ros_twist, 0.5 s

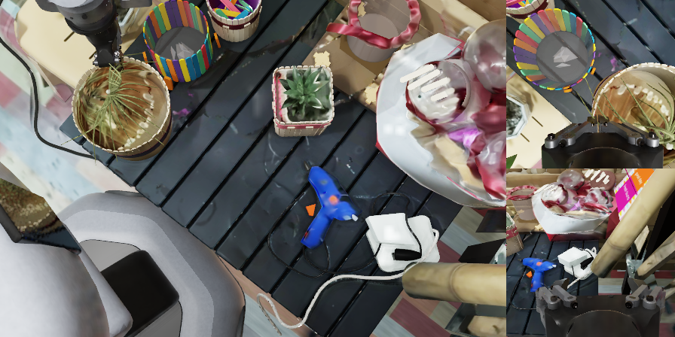R 287 -332 198, 76 20 -62, 26 -96 0, 90. L 259 278 116, -5 -9 -99, -51 -85 10, 3. Camera 204 -145 1115, 12 15 -98, 78 -62 0

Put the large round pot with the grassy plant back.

right_twist: {linear: {x: 0.000, y: 0.000, z: 0.000}, angular: {x: 0.00, y: 0.00, z: 0.00}}
right_gripper: {position: 0.090}
left_twist: {linear: {x: 0.000, y: 0.002, z: 0.061}, angular: {x: 0.00, y: 0.00, z: 0.00}}
left_gripper: {position: 0.000}
